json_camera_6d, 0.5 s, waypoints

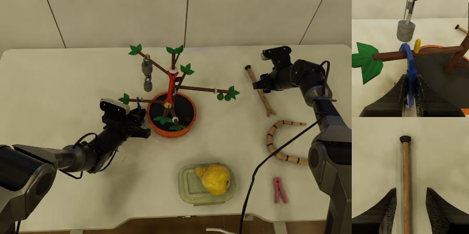R 277 -105 993, -17 0 99, 96 -23 16, 37. L -101 -12 922, 47 -49 74, 88 29 -37, 9. Camera 855, 3 -50 -86
{"right": {"position": [0.277, -0.105, 0.993], "rotation": [-0.229, -0.973, -0.044, 0.959, -0.233, 0.162], "gripper": 0.037}, "left": {"position": [-0.101, -0.012, 0.922], "rotation": [0.033, -0.822, -0.569, 0.884, 0.290, -0.368], "gripper": 0.009}}

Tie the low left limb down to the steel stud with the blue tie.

{"right": {"position": [0.277, -0.105, 0.992], "rotation": [-0.224, -0.974, -0.042, 0.961, -0.228, 0.159], "gripper": 0.039}, "left": {"position": [-0.096, -0.020, 0.926], "rotation": [0.041, -0.678, -0.734, 0.891, 0.357, -0.280], "gripper": 0.000}}
